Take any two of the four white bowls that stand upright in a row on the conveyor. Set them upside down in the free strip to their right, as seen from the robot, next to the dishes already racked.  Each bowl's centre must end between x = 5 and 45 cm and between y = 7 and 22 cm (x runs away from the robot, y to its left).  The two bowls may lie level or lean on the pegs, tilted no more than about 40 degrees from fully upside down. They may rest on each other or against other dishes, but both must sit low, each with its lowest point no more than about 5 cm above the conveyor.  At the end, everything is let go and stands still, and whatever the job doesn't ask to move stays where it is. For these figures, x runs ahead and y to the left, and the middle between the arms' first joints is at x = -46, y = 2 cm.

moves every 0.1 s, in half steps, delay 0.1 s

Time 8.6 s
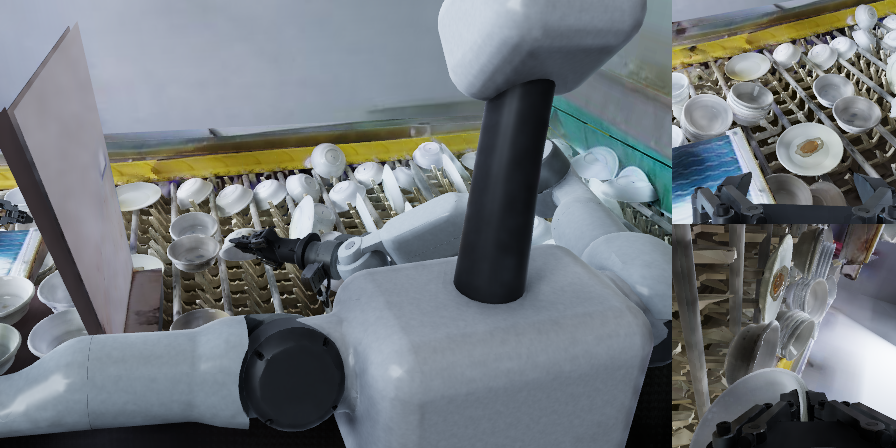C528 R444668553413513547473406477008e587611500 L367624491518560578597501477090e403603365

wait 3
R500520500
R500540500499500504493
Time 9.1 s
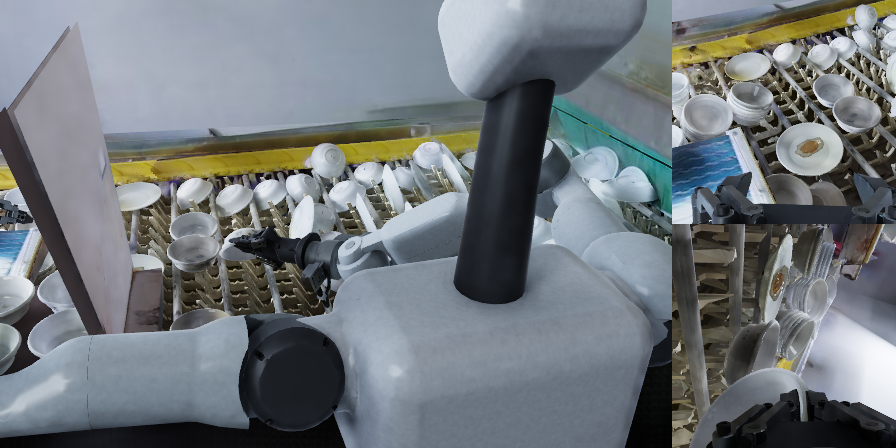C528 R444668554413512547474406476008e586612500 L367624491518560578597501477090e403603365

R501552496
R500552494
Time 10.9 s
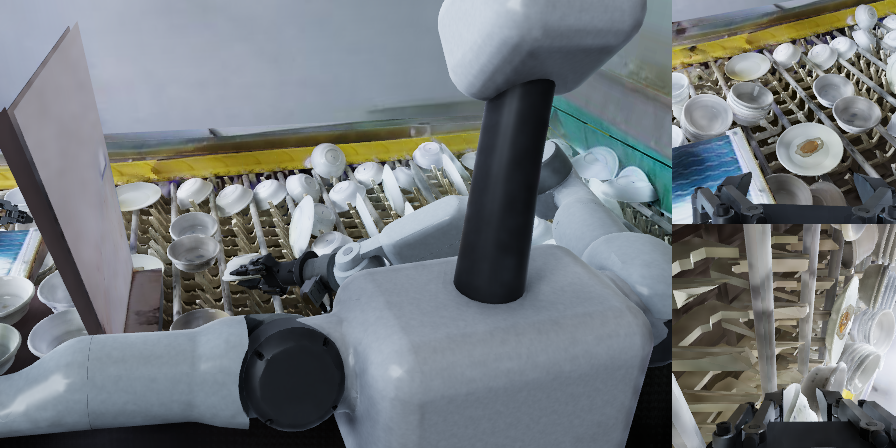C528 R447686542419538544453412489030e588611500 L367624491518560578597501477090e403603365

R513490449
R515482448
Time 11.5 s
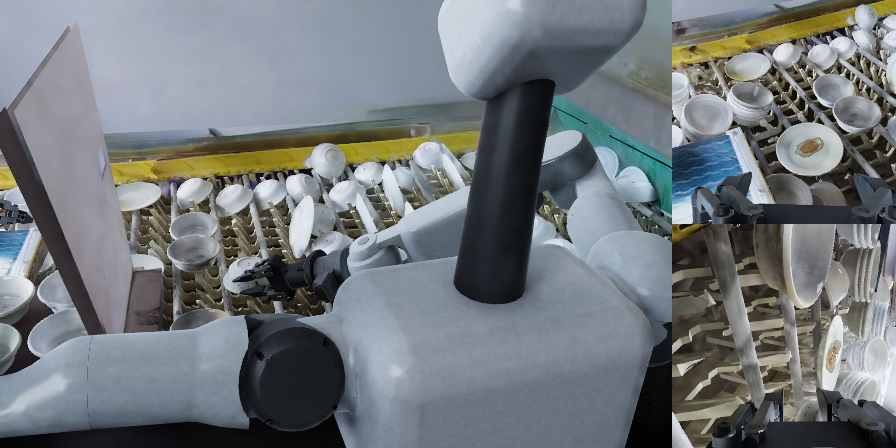C528 R453679527415543529459410512030e601608499 L367624491518560578597501477090e403603365

R534468461412516517505
R530478468411524513505
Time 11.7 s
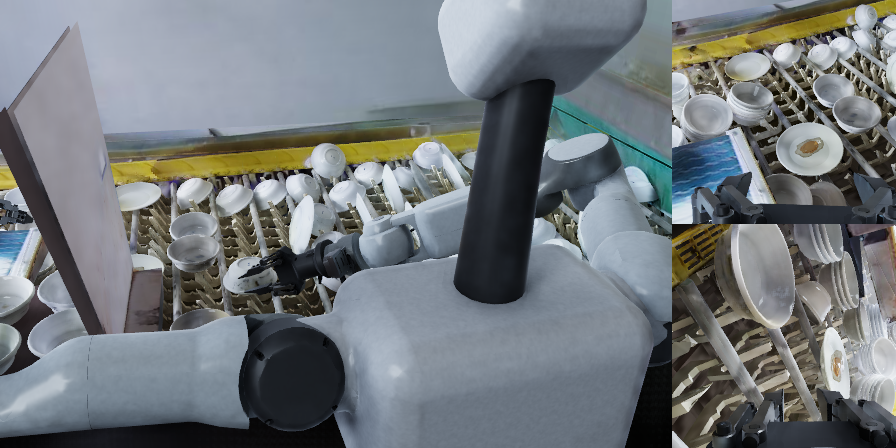C528 R456676523413545520466416543031e608610498 L367624491518560578597501477090e403603365

R520486460412528511505
R516490463415534508500
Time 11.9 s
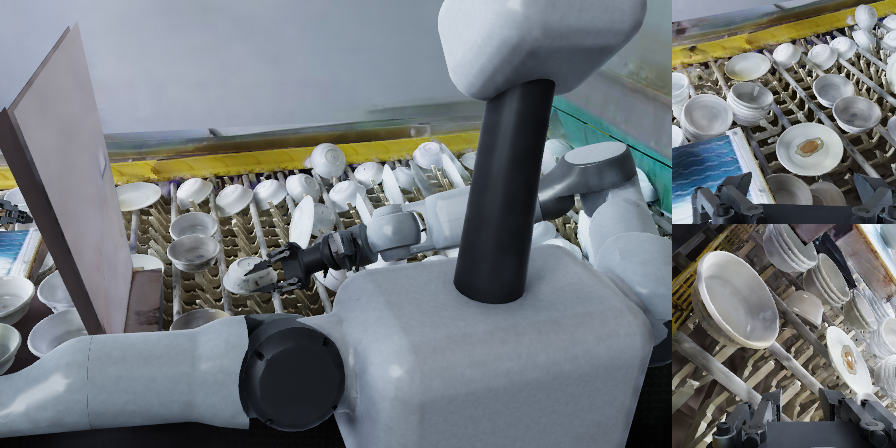C528 R458674520413547514475434571035e612613497 L367624491518560578597501477090e403603365

R511496461416538506500
R506498462416540506500
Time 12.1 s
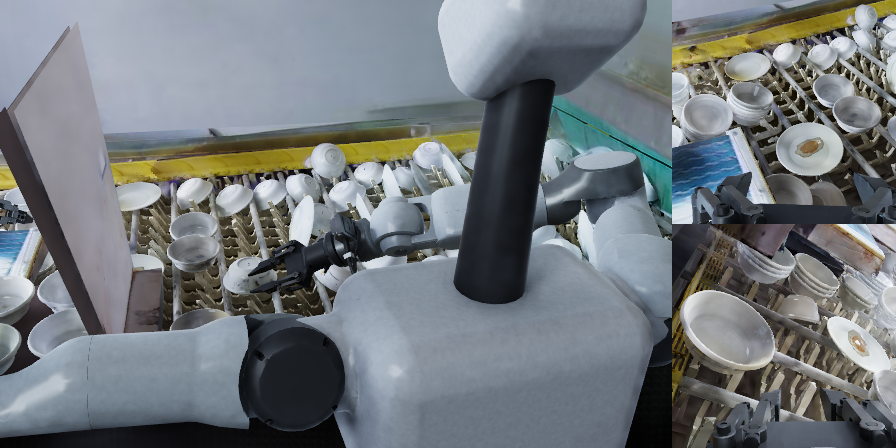C528 R460673516414549512489459590036e614617496 L367624491518560578597501477090e403603365

R504500463420542507500
R501502465420544505500
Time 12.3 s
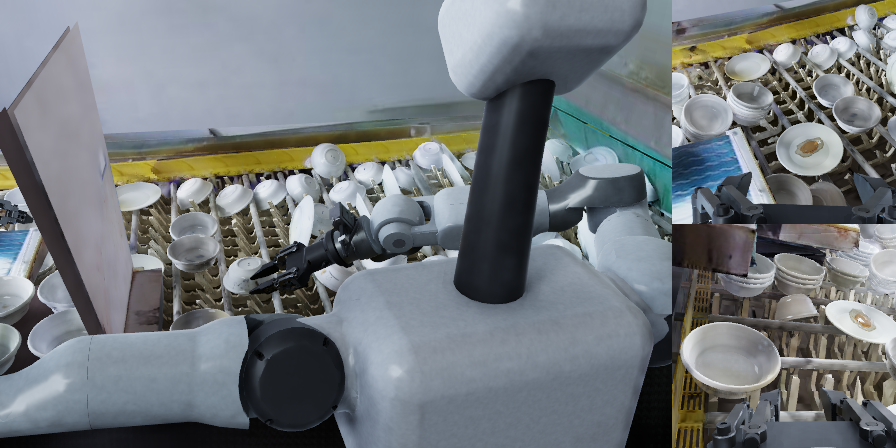C528 R460672514415551511505487599036e615623495 L367624491518560578597501477090e403603365

R500506462420546505500
R497504465422548506500e493534496
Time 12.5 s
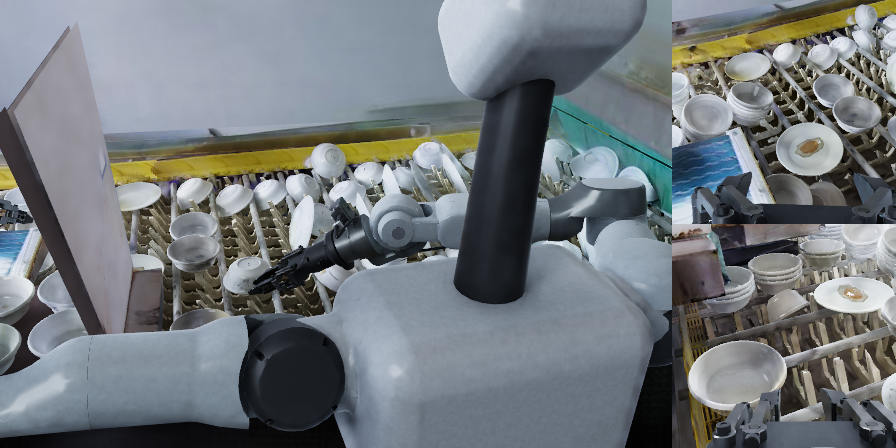C528 R461672511416553512524516596036e615628495 L367624491518560578597501477090e403603365

R495508465439536505505e492514499
R494506473459526503505
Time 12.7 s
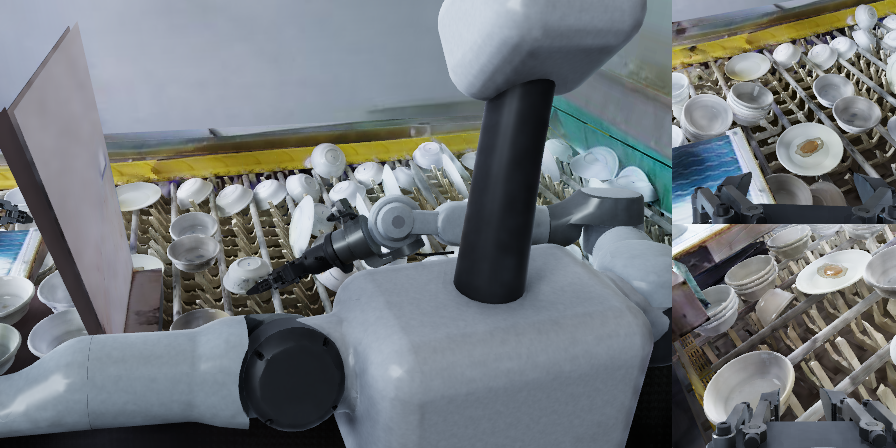C528 R461673508417554512537538584037e615630494 L367624491518560578597501477090e403603365

R496504482478512503500
R495504484493500502500
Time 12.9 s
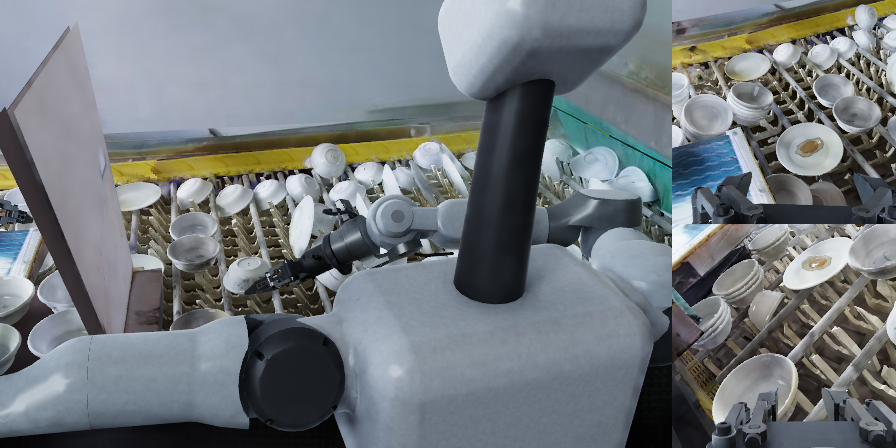C528 R460673507417554513542546578040e614631494 L367624491518560578597501477090e403603365

R497504491
R498504493
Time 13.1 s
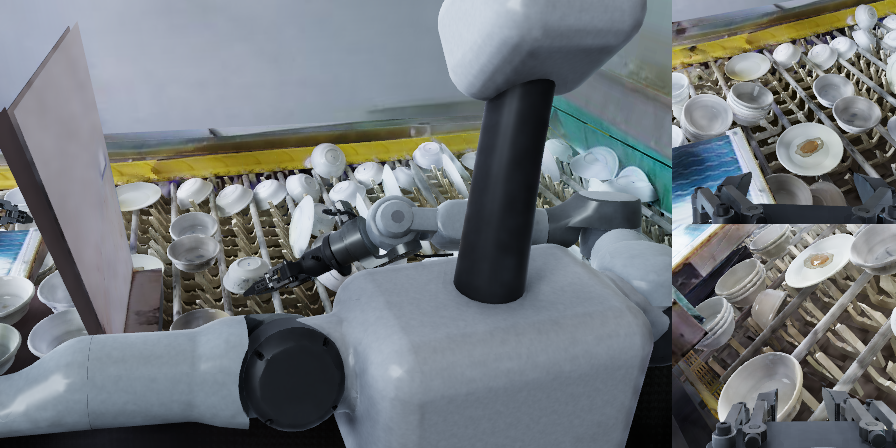C528 R460673507417554512541546578040e614632494 L367624491518560578597501477090e403603365

R498504493
R498504493
R498504493
R499502496
hold
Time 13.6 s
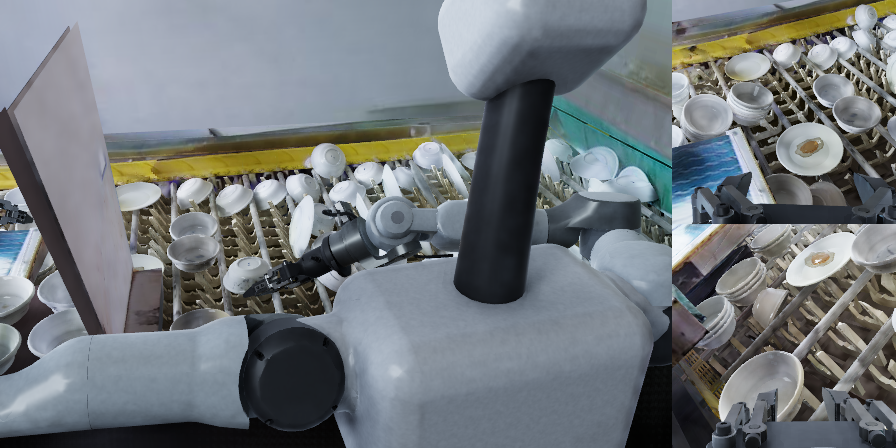C528 R460673506417554512541547578040e614632494 L367624491518560578597501477090e403603365

hold
R482508504502500507500
R463516509504500514500
R450534511503500518500
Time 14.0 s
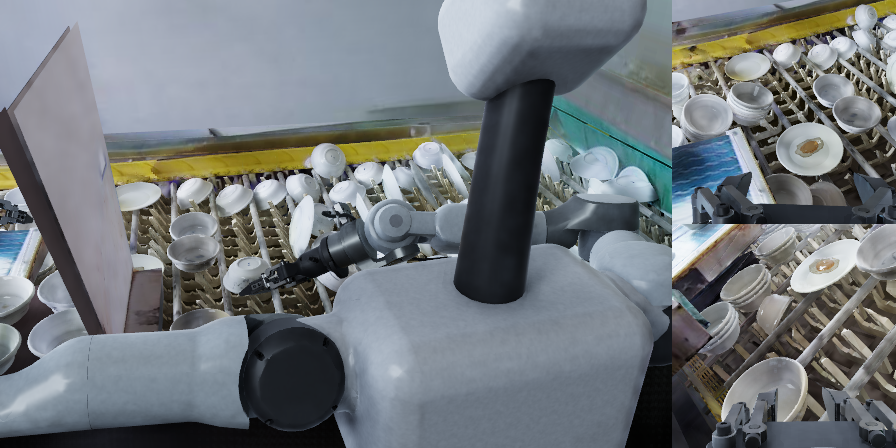C528 R456673507414549513538547579040e613634494 L367624491518560578597501477090e403603365

R441540512504498520500
R442548508503498516500
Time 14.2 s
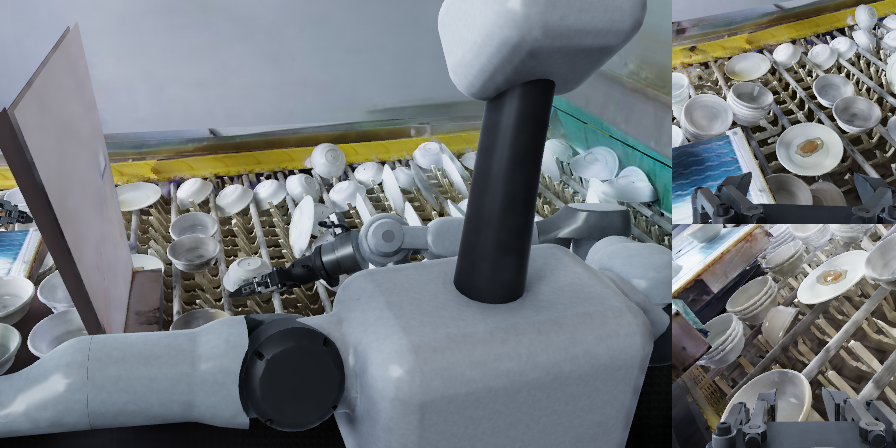C528 R450676509410541513534549580040e609639493 L367624491518560578597501477090e403603365

R444552504504500514500
R454544497503500509500
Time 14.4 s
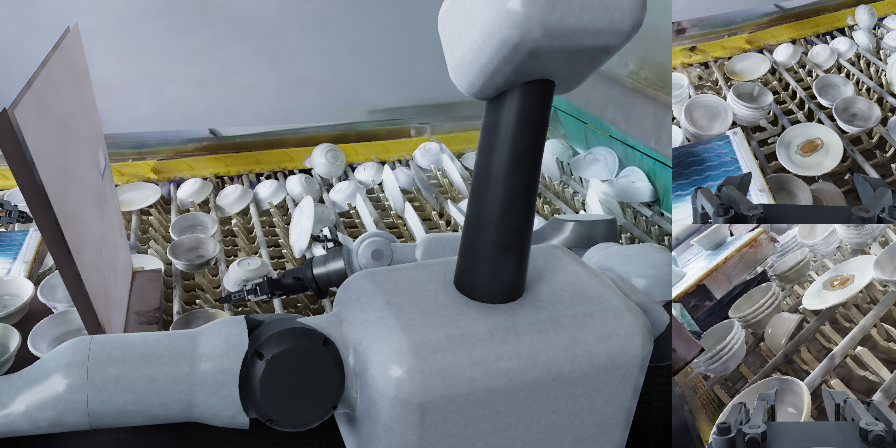C528 R444680510407535514531549581040e606643493 L367624491518560578597501477090e403603365

R469540492
R479524493
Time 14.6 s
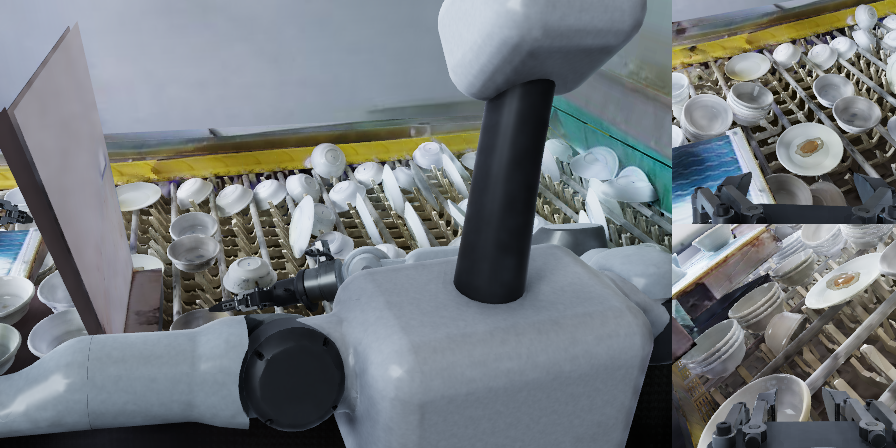C528 R441685509407534514530549581040e602645492 L367624491518560578597501477090e403603365

R485516495
R492510497499500502460
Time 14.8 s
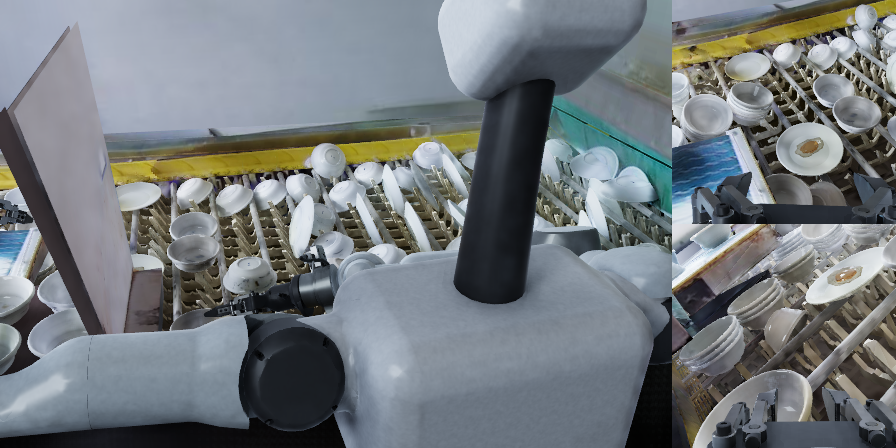C528 R439686509407534514530550581040e601647492 L367624491518560578597501477090e403603365

R498504499499500502460
R501504503500500500472
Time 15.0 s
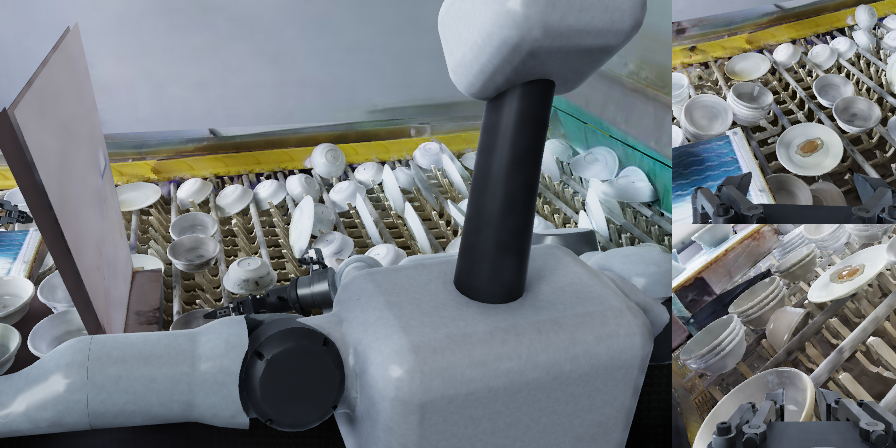C528 R439687508407534513530550581010e600647492 L367624491518560578597501477090e403603365

R501500503500500500491
R501500503502500501493
